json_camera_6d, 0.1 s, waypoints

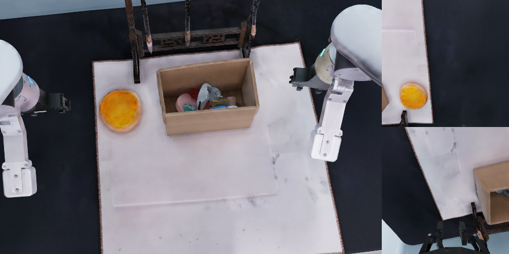R 219 -75 871, -1 13 99, -99 -15 1, 28. L -263 -33 867, -1 13 99, -100 9 -3, 44. Camera 999, 0 -35 -94
{"right": {"position": [0.219, -0.075, 0.871], "rotation": [-0.146, 0.980, -0.133, -0.989, -0.146, 0.007], "gripper": 0.028}, "left": {"position": [-0.263, -0.033, 0.867], "rotation": [0.096, 0.987, -0.126, -0.995, 0.094, -0.026], "gripper": 0.044}}

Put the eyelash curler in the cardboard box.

{"right": {"position": [0.234, -0.075, 0.863], "rotation": [-0.144, 0.981, -0.132, -0.989, -0.144, 0.009], "gripper": 0.028}, "left": {"position": [-0.263, -0.033, 0.867], "rotation": [0.096, 0.987, -0.126, -0.995, 0.094, -0.027], "gripper": 0.044}}
